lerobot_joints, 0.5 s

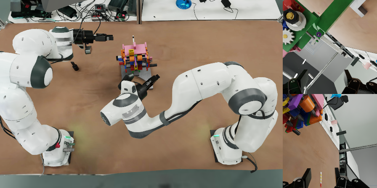R joints 46 29 49 -95 -64 56 65, 254 -69 349, 71 -61 -35, 9 -42 90, 50. L joints -46 21 37 -119 -103 98 -87, 575 176 296, 8 -98 -17, 74 18 -65, 68. Camera -177 3 1172, 39 0 -92, -1 -100 0
{"right_j1.pos": 46.3, "right_j2.pos": 29.4, "right_j3.pos": 49.4, "right_j4.pos": -95.1, "right_j5.pos": -64.4, "right_j6.pos": 56.0, "right_j7.pos": 64.8, "right_grip.pos": 59, "left_j1.pos": -46.1, "left_j2.pos": 21.0, "left_j3.pos": 36.8, "left_j4.pos": -119.2, "left_j5.pos": -103.3, "left_j6.pos": 97.8, "left_j7.pos": -86.8, "left_grip.pos": 80}

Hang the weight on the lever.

{"right_j1.pos": 27.5, "right_j2.pos": 6.8, "right_j3.pos": 47.7, "right_j4.pos": -108.5, "right_j5.pos": -39.0, "right_j6.pos": 68.0, "right_j7.pos": 81.0, "right_grip.pos": 59, "left_j1.pos": -44.7, "left_j2.pos": 13.4, "left_j3.pos": 41.0, "left_j4.pos": -121.5, "left_j5.pos": -88.1, "left_j6.pos": 100.7, "left_j7.pos": -57.2, "left_grip.pos": 80}
